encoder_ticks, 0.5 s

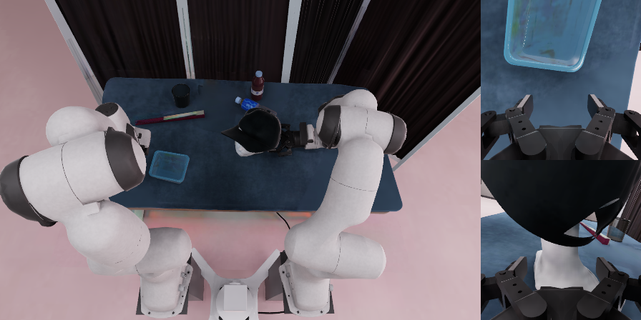R joints -13 47 -3 -111 76 89 144, 524 -138 58, 1 99 -12, 98 1 21, 85. L joints 5 -2 15 -154 1 152 62, 388 391 100, 0 0 -100, -100 -3 0, 69. Camera -149 14 1092, 49 -2 -87, 0 -100 3
1905,2579,2016,781,2908,3065,3682,85,2108,2022,2214,293,2061,3780,2757,69

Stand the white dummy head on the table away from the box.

1952,2566,2056,748,2965,3125,3668,85,2104,2129,2188,294,1996,3881,2790,69
